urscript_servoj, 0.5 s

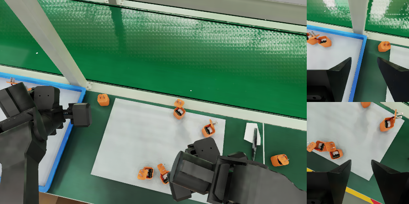R joints 61 123 114 -73 12 54, 244 68 120, 25 3 -97, 12 -99 0, 40. L joints 18 109 84 -31 15 21, 474 421 116, 61 -7 -79, -12 -99 0, 53. Camera 218 196 681, 39 -6 -92, -15 -99 0
servoj([1.0726, 2.1448, 1.9952, -1.2750, 0.2073, 0.9357]) # right
rq_move(135) # right
servoj([0.3211, 1.8971, 1.4705, -0.5367, 0.2605, 0.3609]) # left
rq_move(99) # left

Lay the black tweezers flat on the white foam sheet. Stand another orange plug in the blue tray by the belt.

servoj([0.7991, 1.9309, 1.6931, -1.2865, 0.0766, 1.0080]) # right
rq_move(173) # right
servoj([0.0612, 1.7023, 1.1613, -0.4036, 0.3921, 0.4901]) # left
rq_move(85) # left
